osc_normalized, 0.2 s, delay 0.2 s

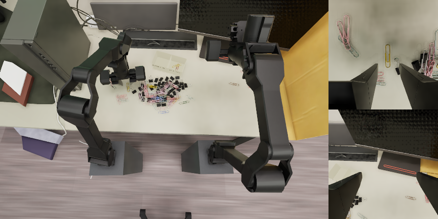R 352 -236 268, 75 -1 -66, 0 -100 0, 86. L 326 160 44, -4 1 -100, 13 -99 -1, 33. Camera -46 -4 772, 32 -1 -95, -1 -100 1

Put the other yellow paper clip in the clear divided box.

[0.000, 0.000, 0.000, 0.000, 0.000, 0.000, -1.00, 0.004, -0.002, -0.026, 0.004, -0.005, 0.013, 0.60]
